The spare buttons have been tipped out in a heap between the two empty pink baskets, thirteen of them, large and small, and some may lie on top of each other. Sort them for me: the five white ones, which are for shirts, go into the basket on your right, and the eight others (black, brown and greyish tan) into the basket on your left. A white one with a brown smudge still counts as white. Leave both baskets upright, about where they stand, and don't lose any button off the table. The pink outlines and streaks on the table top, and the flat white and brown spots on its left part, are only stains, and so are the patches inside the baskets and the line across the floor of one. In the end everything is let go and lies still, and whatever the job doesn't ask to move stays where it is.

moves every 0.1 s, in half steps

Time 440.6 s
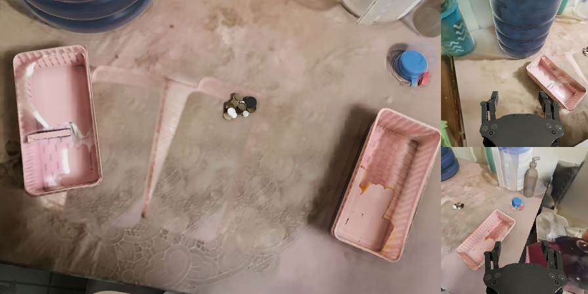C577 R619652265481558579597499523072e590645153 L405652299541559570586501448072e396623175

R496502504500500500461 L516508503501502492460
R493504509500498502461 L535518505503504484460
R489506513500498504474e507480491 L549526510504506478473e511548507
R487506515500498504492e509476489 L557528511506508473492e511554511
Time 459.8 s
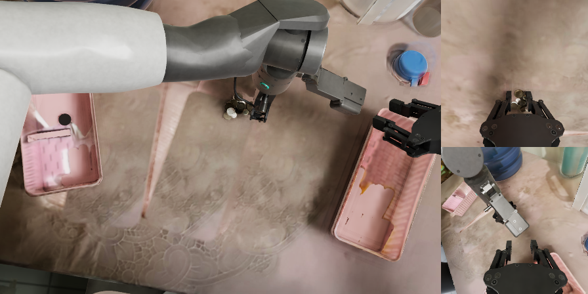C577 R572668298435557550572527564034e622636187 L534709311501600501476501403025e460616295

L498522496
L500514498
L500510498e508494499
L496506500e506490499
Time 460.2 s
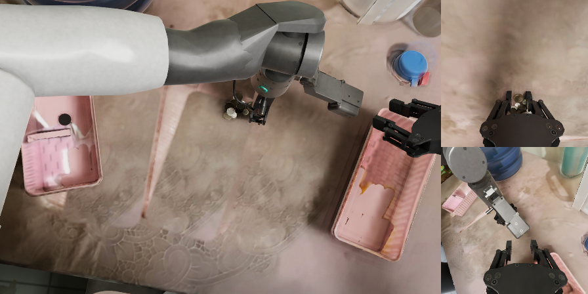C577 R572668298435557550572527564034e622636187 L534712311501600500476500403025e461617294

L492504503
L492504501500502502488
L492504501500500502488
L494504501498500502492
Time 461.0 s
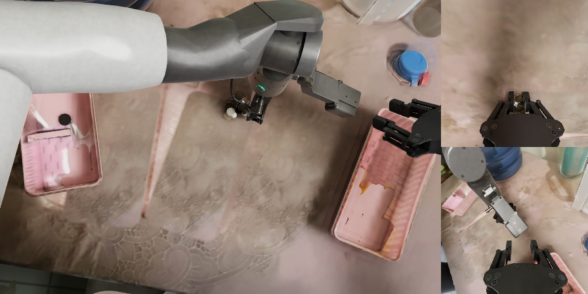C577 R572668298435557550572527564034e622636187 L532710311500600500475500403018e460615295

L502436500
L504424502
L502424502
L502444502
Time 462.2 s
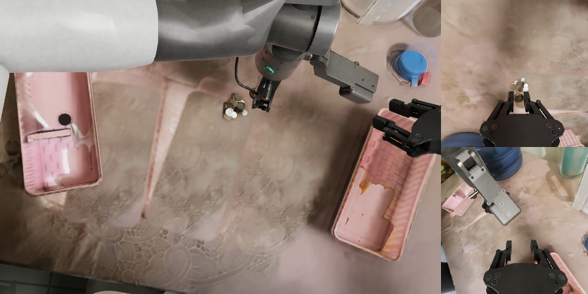C577 R572668298435557550572527564034e622636187 L532694311500600500475500403018e459603295

hold
hold
hold
hold
hold
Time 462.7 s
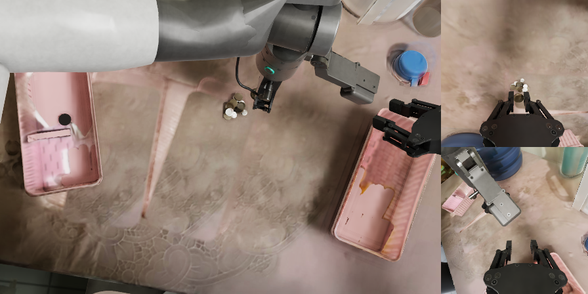C577 R572668298435557550572527564034e622636187 L533694311501600500475500403018e459603295

R488502505506492495483 L478496502500510500500
R479506510509484491483 L456492502500520500500
R469514511515476489490 L426488505500528502500
R465520515519472484500 L412486502500536502500
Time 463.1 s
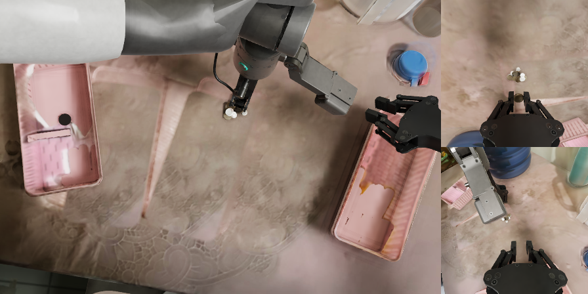C577 R568670301432557547565516575018e624634192 L523692311501600499458500409018e450598295

R457526518522464480500 L394490503502544502500
R450526521528456477500 L384496502502550502500
R440526523530448471500 L373500499500552502500
R436524524531442467500 L369498499498554502500
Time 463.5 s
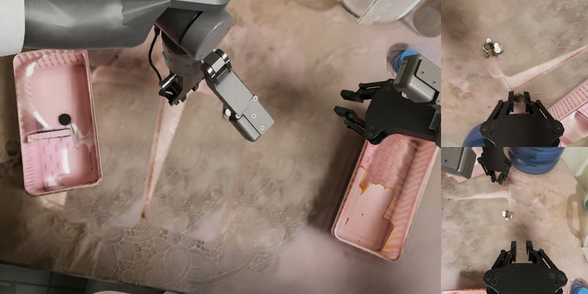C577 R559676304431562537541492591018e624638203 L503691311501600501430501428018e433590293

R436522526535438465500 L365498500498554502500
R440526525535436461500 L365500500500554500500e387494452
R440530523539434458500 L373500497500552500500e391506447
R438530524543432460500e481494582 L381500496498548500500
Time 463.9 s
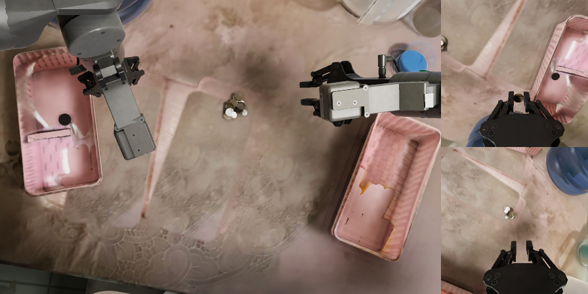C577 R546682310438575522481458589018e618644223 L474691311500600500405500469018e409588282

R441532517543430462500e485484576 L393500497498544500500
R451532514541428462500 L403500498500538500500
R457530510535426465500 L426500499500530500500e437530451
R460526506533424465500 L442500499500522500500e448534458
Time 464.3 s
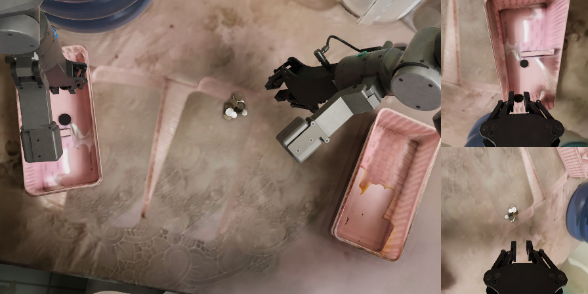C577 R536689312450585515429450549018e613642237 L456691311499600500400499496018e396591273

R468520503527424465500e476472568 L472500498500510498500
R474518498523424466500e476462568 L492500499
R484514499519428466500
R483510493513430467500
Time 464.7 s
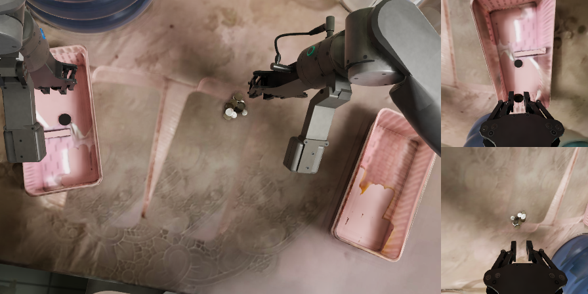C577 R532693311467594506406467494018e607636250 L454691311500600500400500499018e393593270

R488506495509436467500
R491504493507442467500e467448557
R493502491503452470500e471438553
R499502492501458470500
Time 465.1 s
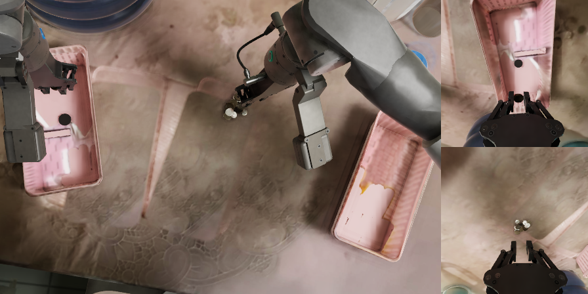C577 R530693309488599501411489455018e600627261 L454691311500600500400500498018e393593270

R499504492502466474500
R499504490500472478500
R499502492499484488500
R500500500502496496500
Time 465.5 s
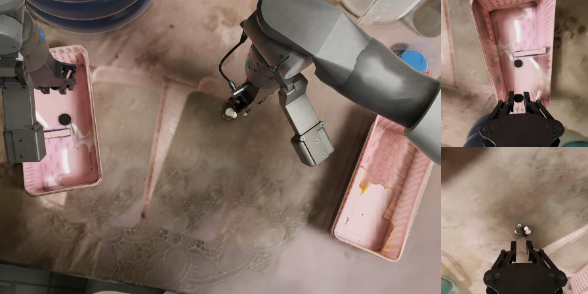C577 R530694308499600500419499442018e595621267 L453691311500600500400500498018e393593270

hold
Re500490502
Re500490502
hold
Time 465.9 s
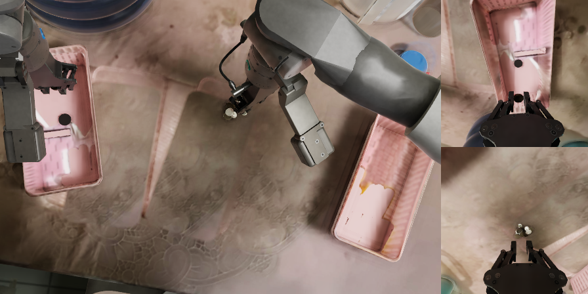C577 R530694308500600500419500442018e596620267 L453691311500600500400500498018e393593270

hold
hold
hold
R502520496 L500520500
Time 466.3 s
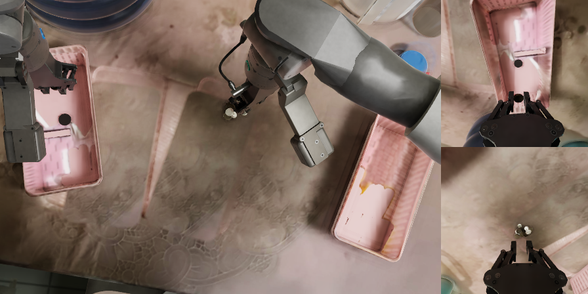C577 R530694308500600501419500442018e596621266 L454692311500600500400500499018e393593271

R503542494 L500540500
R503562488 L500560498
R503570490e497532492 L498574496
R503560492e496516496 L498564496e505542514
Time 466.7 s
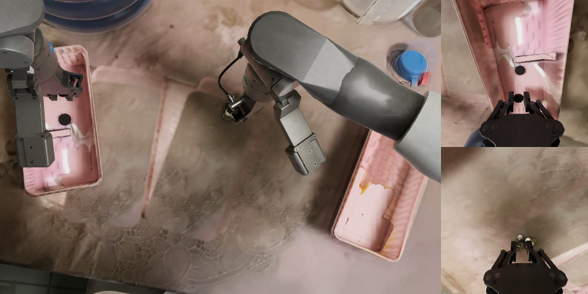C577 R531706307499600501419500442018e595627265 L454703311500600501400500499018e395597273

R506544495 L498550496e501542508
R502530498 L502528498
R498520496 L500514498
R498512498e495478510 L500504502500500500515
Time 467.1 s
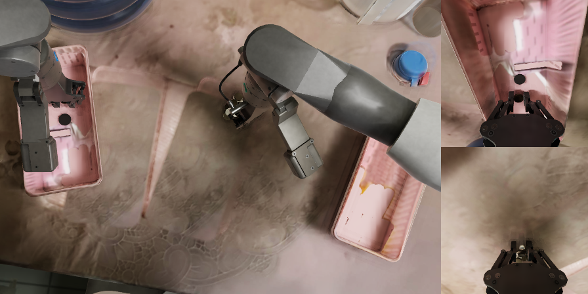C577 R531712306499600500419500442018e595630264 L453709310500600500400500499019e395602274

R498508498e495466514 L500502504500500500515
R507504505 L502490502500500500511
R502504504 L502478502
R500504502e495478510 L502450502
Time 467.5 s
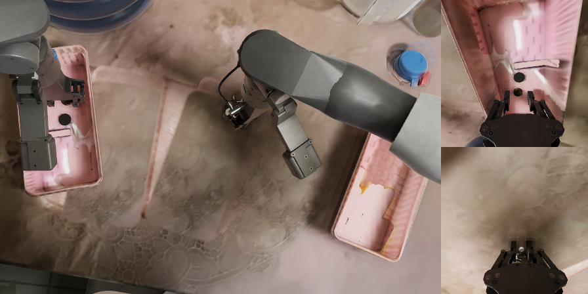C577 R531713307499600500419500442018e594626266 L453706310499600499400499499032e395601274

R500506500e495470512 L502428504
R504504502 L505428506
R504504502 L503440508
R504504502 L529460506
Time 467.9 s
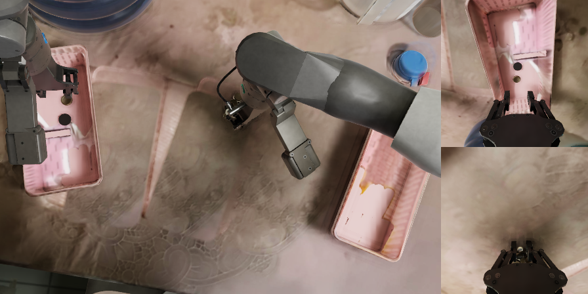C577 R530713307499600500419499442018e594622267 L454693310500600499400500499032e394597272

R504504502e493472511 L557474505
R504504502e491464513 L583484505
R508504499 L597490508
R508504499 L587494506
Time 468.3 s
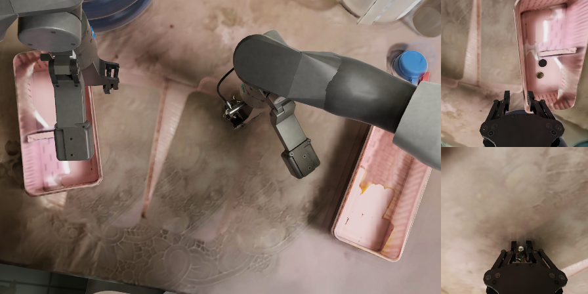C577 R530713307499600501419500442017e593618269 L470690311500600500400500499032e403594280

R504504498 L573494504
R504504498e493476509 L538498503e536482521
R504504498e493476509 L512500501e517484507
R504504500 L498500504
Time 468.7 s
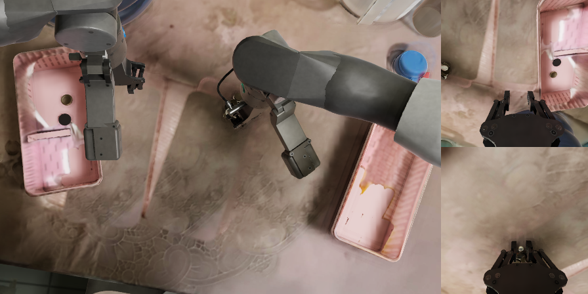C577 R530713307499600501419500442017e593616269 L477690311500600500400500499032e410592284

R504504498
R504504498
R504504498
R504504498
R504504498
R504504498
R504504498
R504504498
R504504498
R504504498
R504506498
R504508498
R504508498
R504508498e492486505
R504508498e492486505
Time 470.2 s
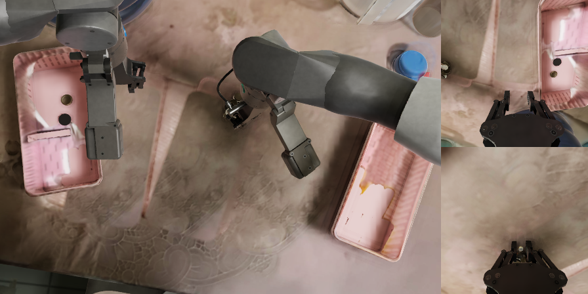C577 R530713307499600500419499442017e592615269 L478690312500600500400500499032e410591284

R506508499
R504508500
R504508500
R504508500
R506508497
R506508497
R506508497
R506508497
R506508497
R506508497
R502504502
R500502504
R501502506
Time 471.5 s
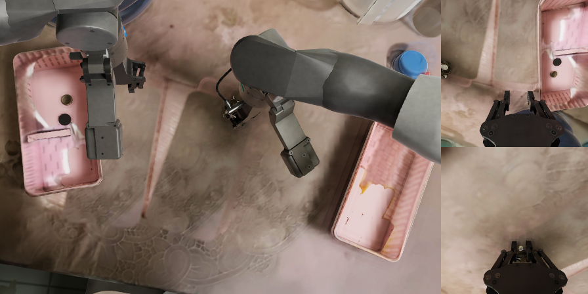C577 R530713307499600500419500442016e591614270 L478690312500600500400500499032e410591284

R499502506e485474509
R500504504500500500491e483470512
R502506502500500498491
R500500500500500500495
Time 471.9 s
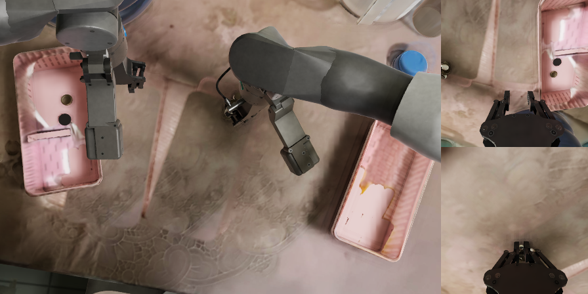C577 R530713308500600500419500442009e591614270 L478690312500600500400500499032e410591284

R500500500
hold
hold
hold
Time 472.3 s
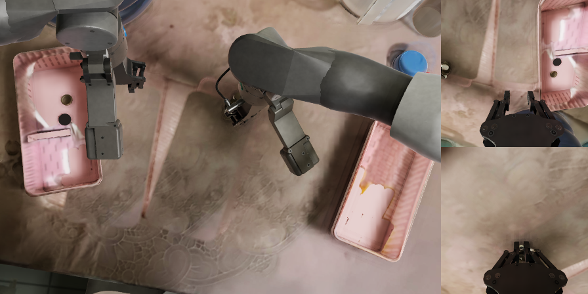C577 R530713308500600501419501442009e591613270 L478690312500600500400500499032e410591284

R500486500
R500472500
R500454502
R500442504
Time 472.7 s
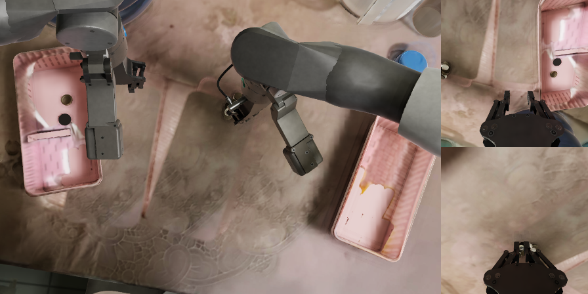C577 R531707307500600500419500442009e591609270 L478690312500600500400500499032e410591284

R499436506500500502500e500438500
R499436506e498436498
R500448504
R498458502
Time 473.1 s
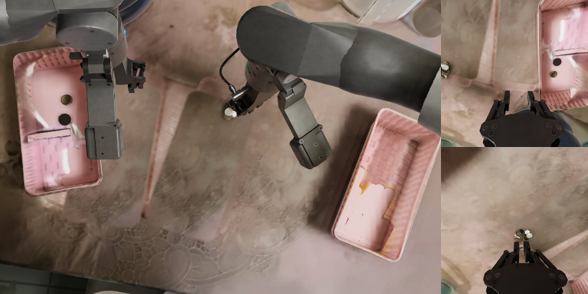C577 R530696308500600500419499442009e592600270 L478690312500600500400500499032e410591284

R500476502
R500490502
hold
hold
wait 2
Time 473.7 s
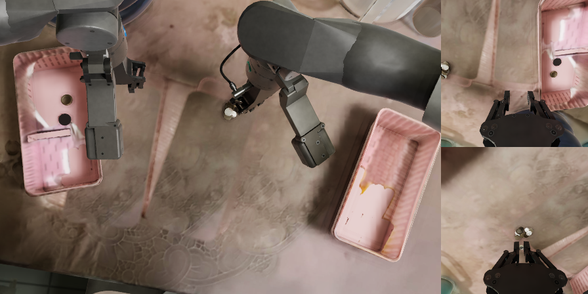C577 R530694308500600500419500442009e592598269 L478690312500600500400500499032e410591284

hold
hold
hold
R523494490498506500500 L518502500500508500489
R544488480498514500500 L538502503500514500489
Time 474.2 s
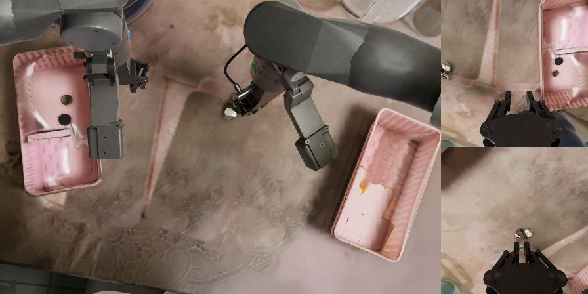C577 R533693306499600499417499445009e595597267 L480690312500600500400500502026e413591286

R576486471502522498500 L565506504500522500493
R591486460502528500500 L581508505500528500500
R606494451500532500500 L593508504500534500500e589494532
R612498446500534498500 L601506507500536498500e597496528
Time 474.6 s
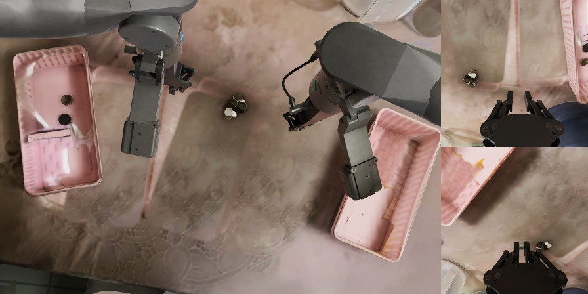C577 R553691298499600500407500464009e610593254 L497691313500600500403500523022e428591292

R616500444498536498500 L601502509500536500500
R616500446498536500500e579522391 L601502507500536500500
R608502450500534500500e569530390 L597506506500534500500
R594502452500530502500 L589510506500532500500
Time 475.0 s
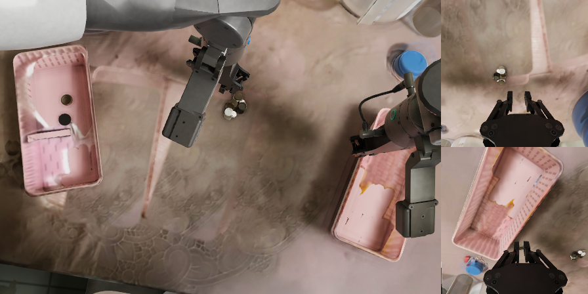C577 R573691289500600500401500486009e624596236 L514691314500600500410500545022e445593295

R575500461500522500500 L573514504500524500500
R562498472500518500500 L556516501500518498500
R531500487500510500500 L530510499500510498500
R512500497 L510504499
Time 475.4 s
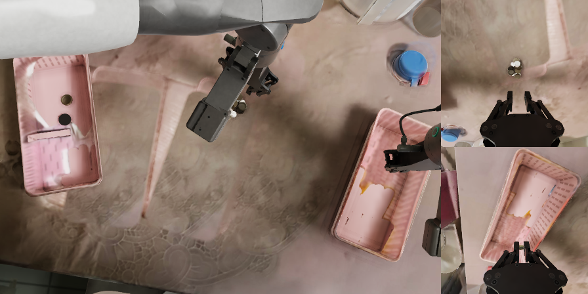C577 R586691282499600499400499499009e628599223 L526694315500600500417500556022e456597295

hold
hold
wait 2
R500520500 L500518498
R500540500 L498536498
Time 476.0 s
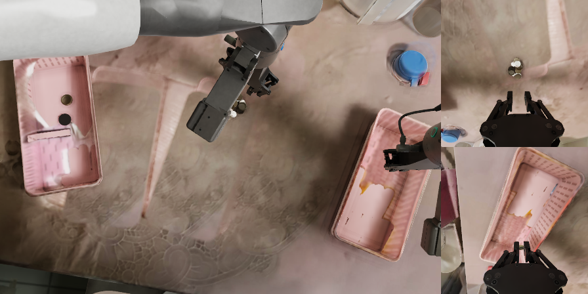C577 R586694283499600500400499499009e628599223 L526696315501600500418501557022e456599295

R500562496 L498554498
R500574496 L496562498
R499564494 L496556496e500554502
R500548496 L496546498e498552502
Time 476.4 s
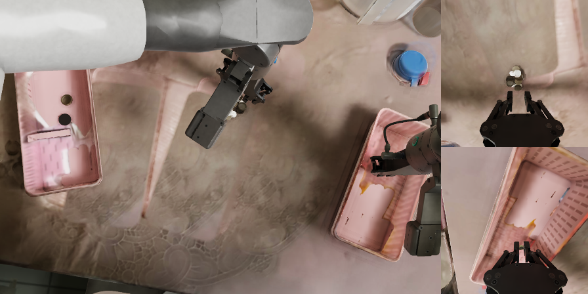C577 R586706283499600500400499499009e628603227 L526707315500600501418500557022e457606296

R500528498 L500530496
R502516498e500516500 L500520498
R500508500500500500525e502512498 L500512500
R502502500500500500525 L500508500
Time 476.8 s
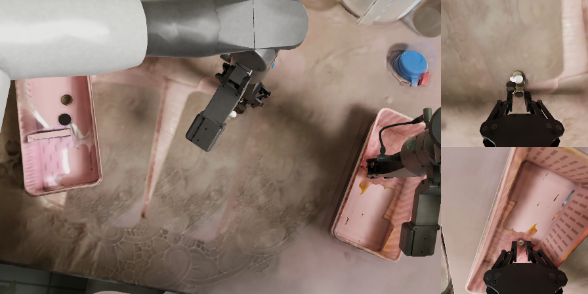C577 R585709282499600499400499499023e628605227 L526710315501600500418501557022e457610296

R502490502500500500516 L498506500500500502487
R502478502 L498506500500500502488e496518500
R500450504 L496504500500500502493e492518501
R498428504 L496504498
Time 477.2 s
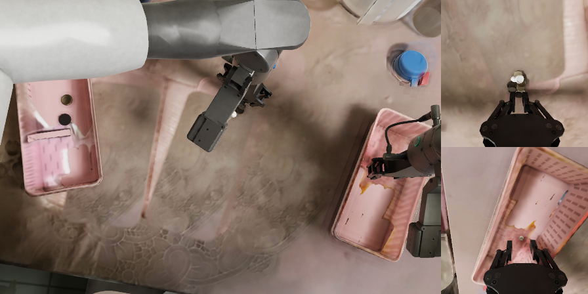C577 R586702282499600498400499499032e628603226 L526711315500600500418500557013e457612296

R499430508 L496496500
R501442506 L496490500
R466460519 L496464500500500500506
R429472534 L498442502
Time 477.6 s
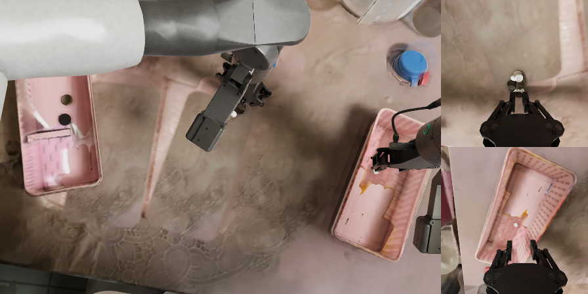C577 R581692284499600499400499500032e627599227 L526707314500600499418500557013e456610296

R413482538 L501430506
R417488539 L500430504
R454494524 L500448504
R489498507 L500468504
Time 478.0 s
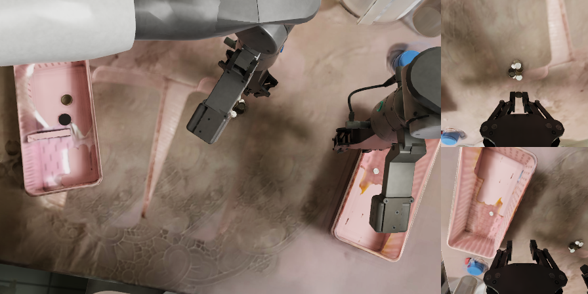C577 R568689290499600500400499499032e622596239 L526696315500600499418500557013e454603296

R500502502 L498486502
R500502500 L500494502e502484498
L500496502e504486498
L498496504
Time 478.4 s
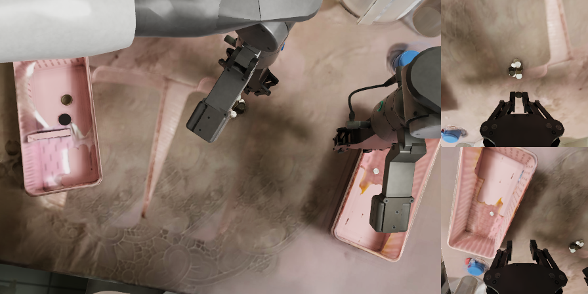C577 R568689290499600499400499499032e622596239 L526694315500600500418500557013e454601296

hold
hold
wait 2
R487502509500500500489 L476494496500494500500
R474502518500500500489 L453490490500488500500
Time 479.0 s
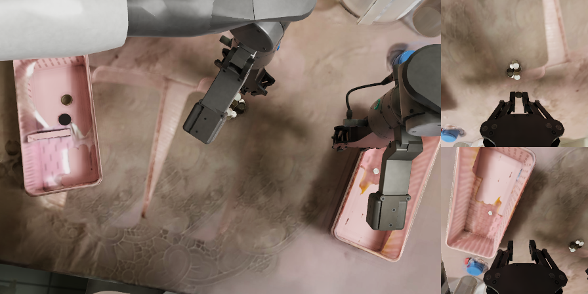C577 R567690290499600499400499499029e621596240 L524694314500600499417500555013e453600296

R454504528500500500493 L425486487500482500500
R445506535 L406486482500478500500
R435506540 L388492480500474502500e398462483
R430508544e440488568 L379498476500472502500e393466473
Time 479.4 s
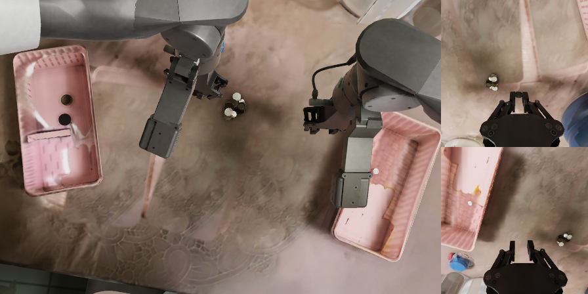C577 R557691297499600499400499500022e614595251 L507691311500600499409501541013e435595294

R426504549e432488566 L369500475500470500500
R428500550 L367500472500468500500
R426500551 L369500471500470500500
R426500549 L375500473500470500500
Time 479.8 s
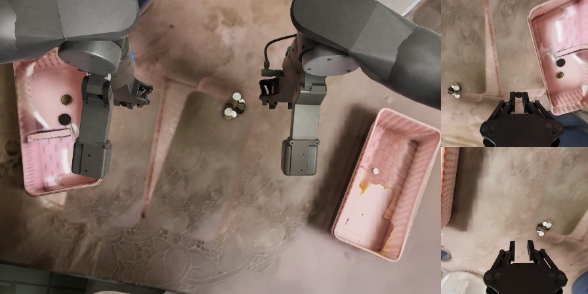C577 R541691307499600499400499499022e600594264 L480691306500600500402500520013e410592285

R434506544 L387500476500472500500
R441512539 L398500477500476500500
R454514528 L418500483500480500500
R462512523e452498520 L436500486500484500500
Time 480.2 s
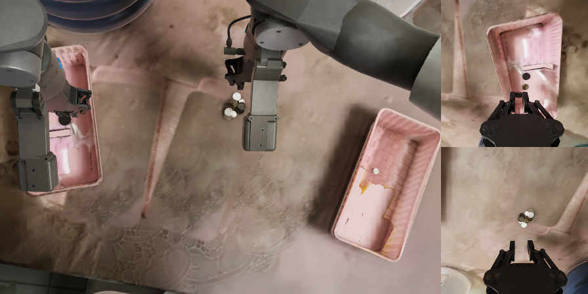C577 R529693315499600500400499500022e588597272 L459691302500600500400500503013e393595270

R481508512e469492511 L467498491500492500500
R498502504 L492500495
hold
hold
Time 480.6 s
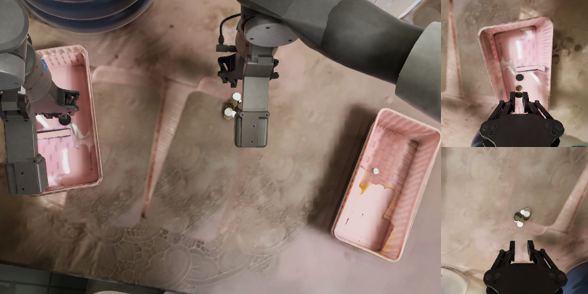C577 R526694317499600499400499500022e584596273 L455691301500600500400500499013e389596267

hold
hold
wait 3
R498520502 L500518502
R498540502 L500538502
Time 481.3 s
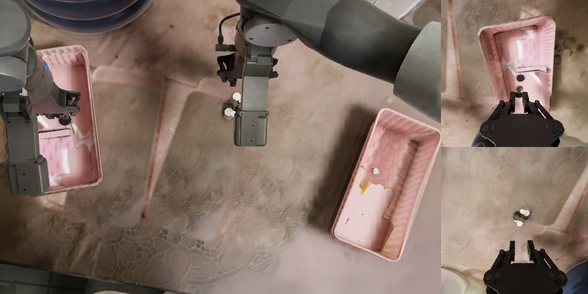C577 R526695317499600500400499499022e583596273 L455692301500600501400500499013e390596267

R500560498 L498562496
R500568500 L498574496
R500562498 L495564494
R500550498 L495548494e505530510
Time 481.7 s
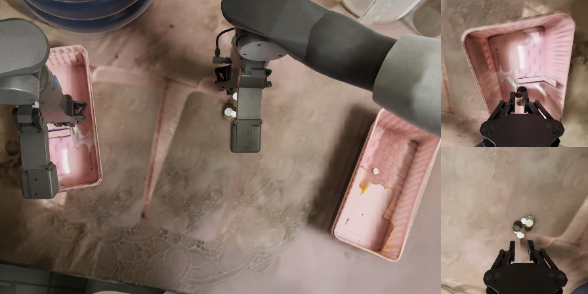C577 R526708317499600500400499499022e581604275 L455706301500600500400500499013e392600271

R500534498 L498528496e500526504
R502524500e502528500 L500514498
R502514500e506524497 L498506502500498500520
R500508498 L500502502500500500520
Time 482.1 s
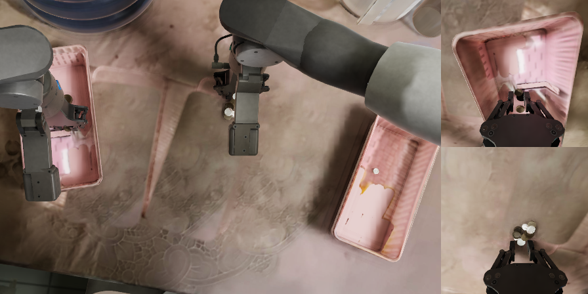C577 R526712317499600499400499499022e581608275 L455709301500600500400500499024e392602271

R500504498 L500490502500500500513
R502502498 L500478502
R502502498500500500487 L502450504
R502504498500500500487 L502428504
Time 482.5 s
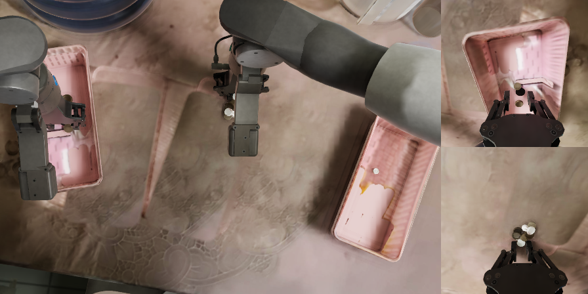C577 R526712317499600499400499499015e581608275 L455702300499600499400499499032e391601270

R502504500500500500493 L503430506
L503440506
R502494498 L527458508
R502488498 L551474512
